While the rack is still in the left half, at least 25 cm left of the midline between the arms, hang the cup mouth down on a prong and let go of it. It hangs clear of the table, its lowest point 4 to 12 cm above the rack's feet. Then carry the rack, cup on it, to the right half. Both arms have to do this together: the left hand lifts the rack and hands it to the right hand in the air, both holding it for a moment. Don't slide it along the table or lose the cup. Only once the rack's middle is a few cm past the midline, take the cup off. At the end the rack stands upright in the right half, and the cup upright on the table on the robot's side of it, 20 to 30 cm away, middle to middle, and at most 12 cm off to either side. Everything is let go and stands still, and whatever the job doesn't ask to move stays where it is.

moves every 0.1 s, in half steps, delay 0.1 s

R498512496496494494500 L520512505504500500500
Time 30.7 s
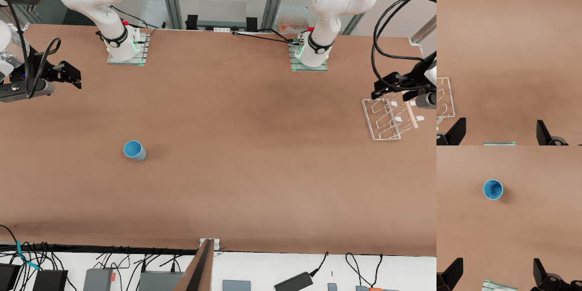C571 R388641345500599512403503478088e373584453 L620632335497599512400496504088e631586441

R498526492492488488500 L542526509506498500500
R494548486483478474500 L583550518512498500494
R492564486477470465500 L615570525518498500494
R488572492473466457500 L635582530520500499489
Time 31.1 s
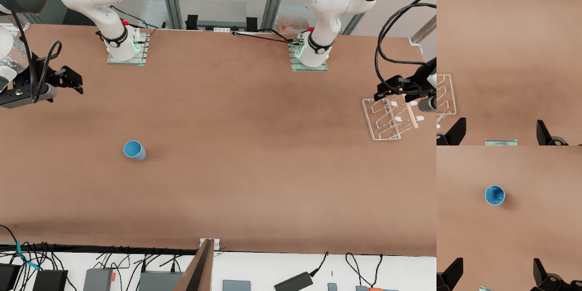C571 R388647340507600507406509468088e372584454 L628637337496599516400496502082e633587440

R486572500471464455500 L641586532522500497495
R488570504469464453500 L641586534522500497491
R492568504469464455500 L637584534522500495495
R494568500467464455500 L635582532522500495491
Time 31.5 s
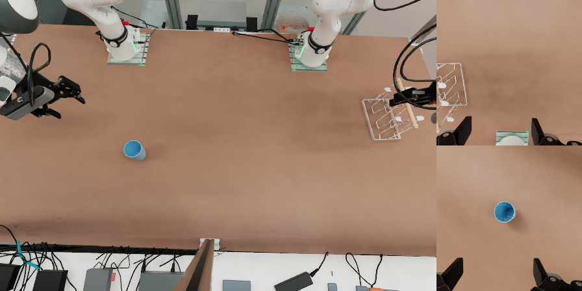C571 R385659336526597498416521450088e370583457 L647649341496596526400496499075e636588438

R496566496467462455500 L635580532520502495495
R496566492467464455500 L635580532520502497492
R494566486467464457500 L635580530520502497500
R491572476469464457500 L637580528522500497492
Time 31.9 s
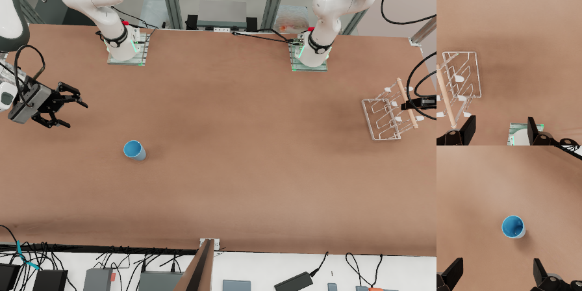C571 R384671336552585490437530428088e367583456 L670663346496592538400497497064e642591432

R491576468469464459500 L639580526522500497495
R491580464469464459500 L639580522520500497491
R491580464471462457500 L639578518520502495495
R491574460471462457500 L635578518520502495491
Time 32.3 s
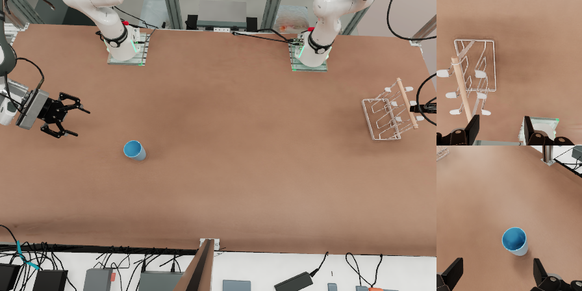C571 R383682334568573489456528415088e366586448 L688675352495588547400498495057e648596426

R489570456471462457500 L631578518518502496500
R487570452469462455500 L611576521516502498495
R489570450469462455500 L593574523512502498500
R491574450469462455500 L561556520508504498500
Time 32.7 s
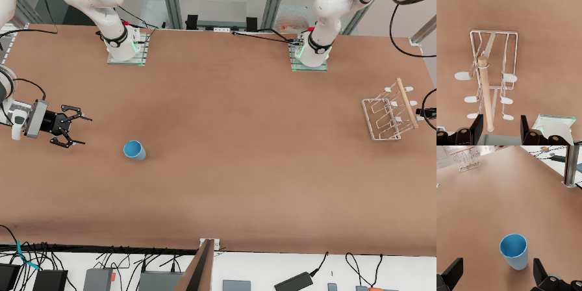C571 R381696331585553496482521404088e361597429 L706691358495583556400499493050e655604419

R491576452469462457500 L536538517504504498500
R495584454473466461500 L518514509502506496500
R499588456475470463500 L512500506500506496500
R503596460479476469500 L510494506500506496500
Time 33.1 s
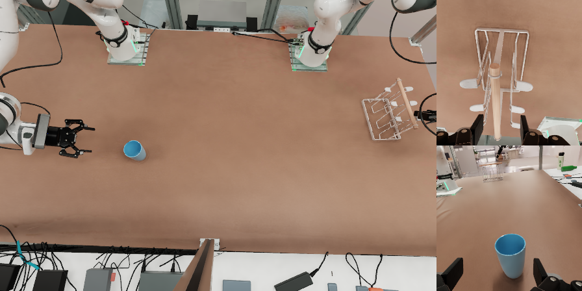C571 R380710328593537506503509400088e354614414 L710696359495582558400499492050e657607417

R505600466481480473500 L508494506500506498500
R509600472487486478500 L508494506500506498500
R513596478492492484500 L508494506500506498500
R511570480494498490500 L506494506
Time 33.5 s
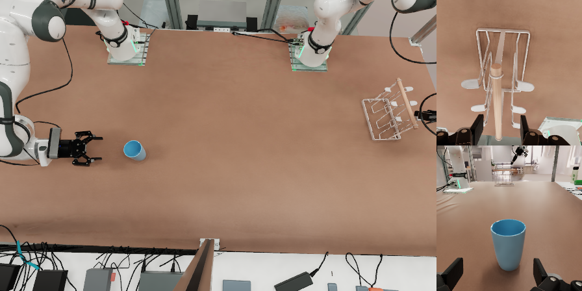C571 R381728327595529513512503401088e350632405 L711696359496582558400499493050e657607417

R509546482496500492500 L502494506
R503514480496502494500 L498494506
R499496478496502494500 L496494504
R497488478496504496500 L496496504
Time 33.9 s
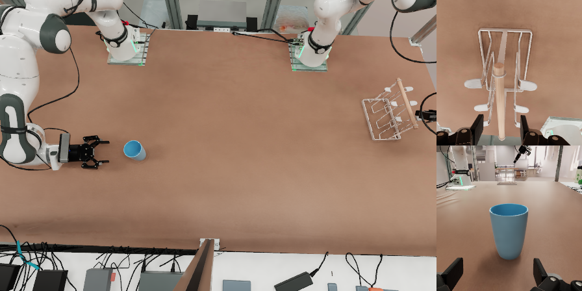C571 R383735327595528514514502401088e349639402 L711696360497582558400500495050e657606417

R498486482496504494500
R500488484496504494500
R500490486498504494500
R500492488
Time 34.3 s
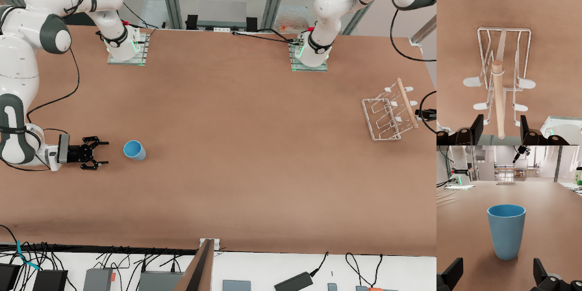C571 R383734325595527513513501401088e349639402 L711695360497582557400500495050e656606418

R500496494
hold
hold
hold
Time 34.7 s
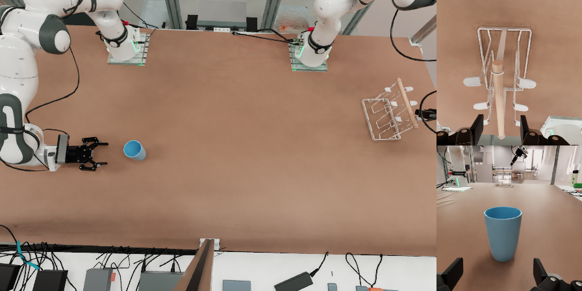C571 R382733324596526512512500401088e348640402 L711695360497582558400500495050e656606418

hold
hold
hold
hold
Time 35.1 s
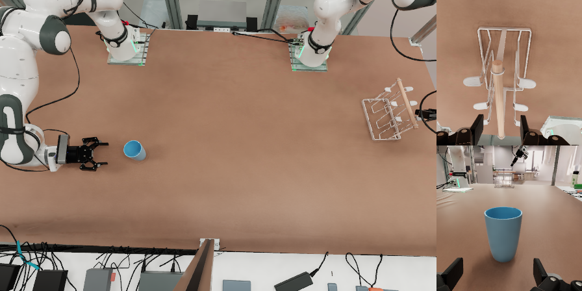C571 R383733324596525512512500401088e348640402 L711695360497582558400500495050e656606418

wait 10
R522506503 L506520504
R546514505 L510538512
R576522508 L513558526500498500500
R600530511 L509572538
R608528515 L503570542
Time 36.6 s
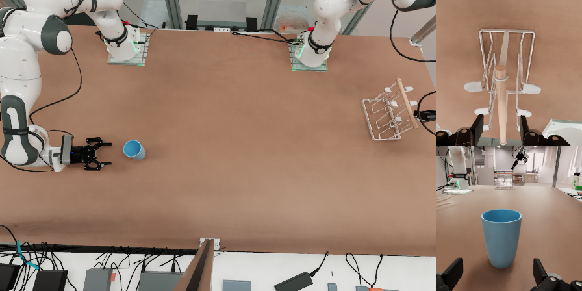C571 R390735324596524513513501401088e351640401 L713701362498582557400500495050e657606418

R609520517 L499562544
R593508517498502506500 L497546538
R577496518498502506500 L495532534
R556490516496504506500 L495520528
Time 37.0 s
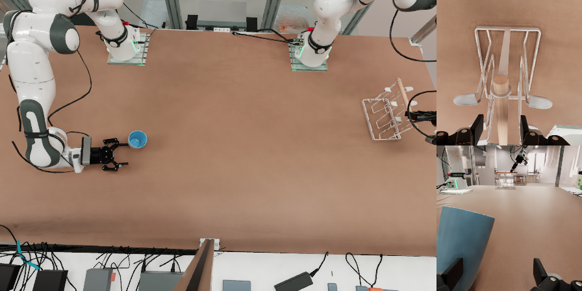C571 R406739326596523514514502401088e357639400 L713710366497582558400500495050e657606418

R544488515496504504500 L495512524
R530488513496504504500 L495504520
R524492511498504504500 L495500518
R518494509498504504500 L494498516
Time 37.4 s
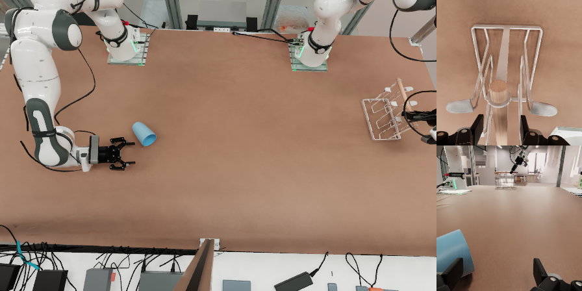C571 R411738327596523514514501401088e359637401 L713713368497581558400499495050e657606418

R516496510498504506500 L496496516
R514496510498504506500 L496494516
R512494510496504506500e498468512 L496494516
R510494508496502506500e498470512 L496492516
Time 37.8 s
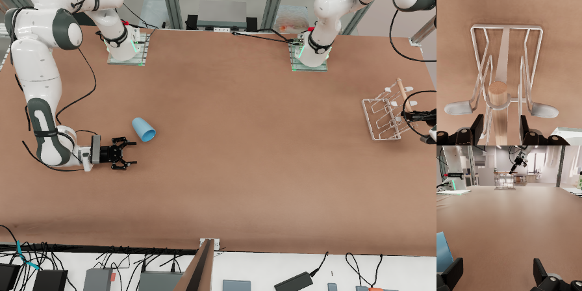C571 R413738327596524513514501401088e360637401 L713714368497581558400499495050e657606418

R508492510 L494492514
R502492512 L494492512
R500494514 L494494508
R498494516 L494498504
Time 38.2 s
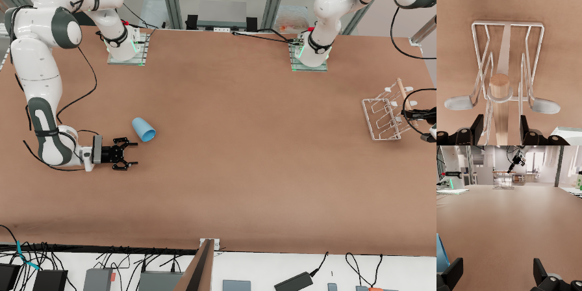C571 R414738326596524512513500401088e360636401 L713713370497582558400500494050e657604419

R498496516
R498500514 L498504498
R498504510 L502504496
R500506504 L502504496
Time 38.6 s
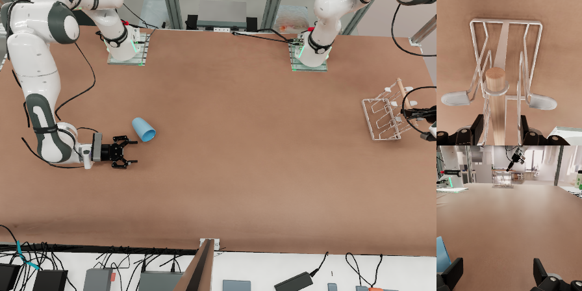C571 R414737328596526512512500401088e360632402 L712712370497582557400500494050e657603421

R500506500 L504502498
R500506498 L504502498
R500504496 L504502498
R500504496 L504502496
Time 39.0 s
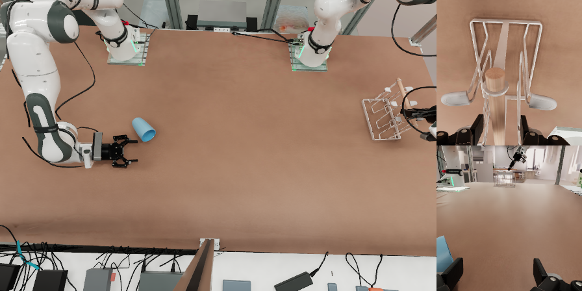C571 R414737328596526512513500401088e360632402 L712712370497582557400500494050e657603421

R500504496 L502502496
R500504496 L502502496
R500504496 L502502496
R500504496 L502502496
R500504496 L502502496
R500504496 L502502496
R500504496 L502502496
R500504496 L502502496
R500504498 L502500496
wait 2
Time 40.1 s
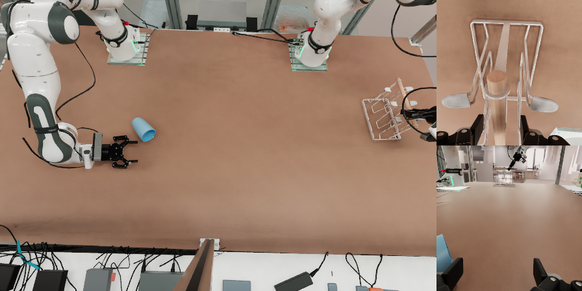C571 R414738328596526512513500401088e359633402 L712713370497582557400500494050e657604420

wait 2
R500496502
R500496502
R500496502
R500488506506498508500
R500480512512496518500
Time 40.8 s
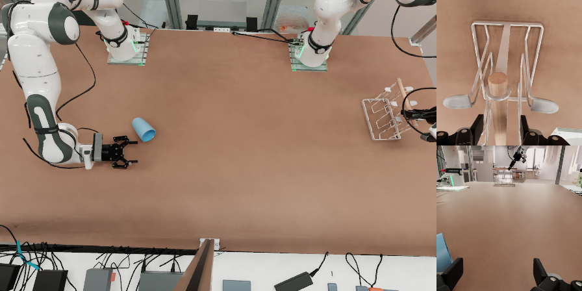C571 R414738328596527512513500401088e360633402 L712713370497582557400500494050e657604420

R503458524525494533500
R507436532535494547500
R509424538540494557500
R511422544540496563500
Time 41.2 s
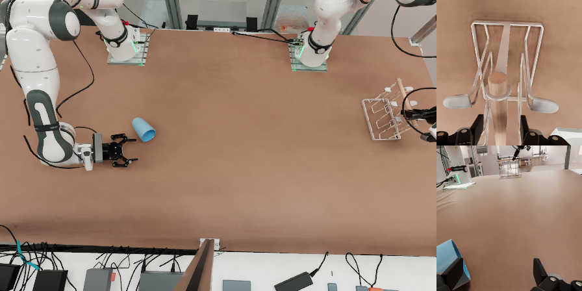C571 R414734330591536521517514403088e363629404 L712713370497582557400500494050e657604420

R507436550536500565500
R501452554534502567500
R497472554530508567500
R493484552528510567500
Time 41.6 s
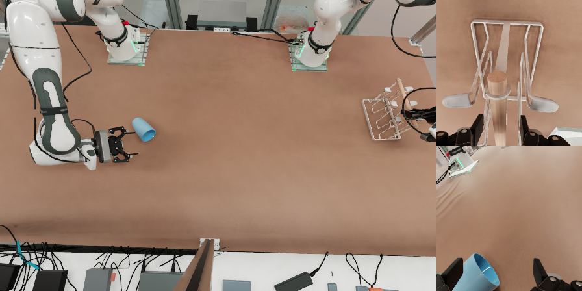C571 R415725336571561535511540409088e373616410 L712713370497582557400500494050e657604420

R493492550522514567500
R491494550518516568500
R491494548512520568500
R491490548508522568500
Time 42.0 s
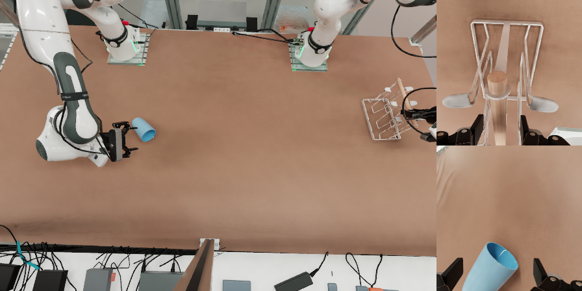C571 R414726341551576540493550414088e381610415 L712713370497582557400500494050e657604420

R493486548500526566500
R493484548494528566500
R493484550488532562500
R495484552484534558500
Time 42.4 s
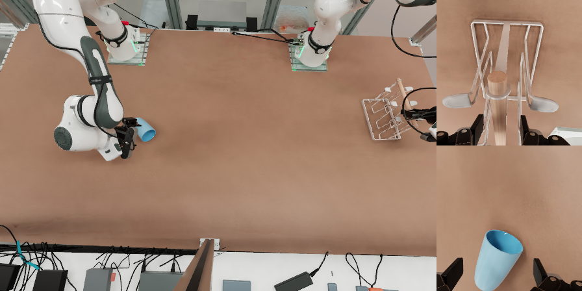C571 R414727345522591536464542417088e389604423 L712713370497582557400500494050e657604420

R496484556477538553500
R496484556471540549500
R498484556469538541500
R500484558469536535500
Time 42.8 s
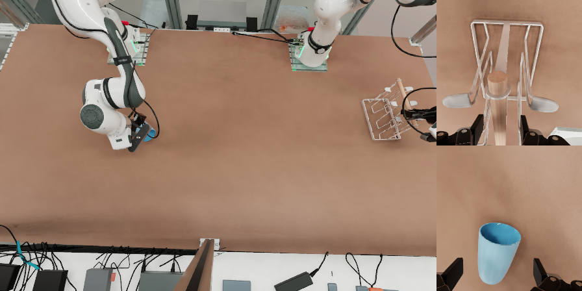C571 R414727348501597524443521420088e394598432 L712713370497582557400500494050e657604420

R499484552475528523500
R497484544480522515500
R493486532488516504500
R489486524492510500500
